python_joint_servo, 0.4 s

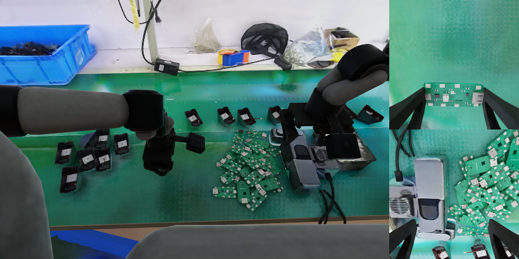R joints -30 86 -19 -140 -10 -49 -88, 356 -195 160, 0 -3 -100, 3 100 -3, 78. L joints -66 60 -83 -133 4 62 -51, 365 145 62, 2 2 -100, -100 1 -2, 59. Torso joints 499. Base. Camera 65 58 505, 69 0 -72, 0 -100 -1
right.servo_j([-0.518, 1.500, -0.334, -2.450, -0.171, -0.847, -1.537])
right.gripper.move(0.078)
left.servo_j([-1.156, 1.045, -1.440, -2.320, 0.078, 1.080, -0.893])
left.gripper.move(0.059)
torso.move(0.499)
base.move(0.000, 0.000, 0.000)

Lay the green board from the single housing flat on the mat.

left.servo_j([-1.031, 0.928, -1.415, -2.237, 0.095, 1.144, -0.812])
left.gripper.move(0.046)
base.move(0.000, 0.000, -0.002)
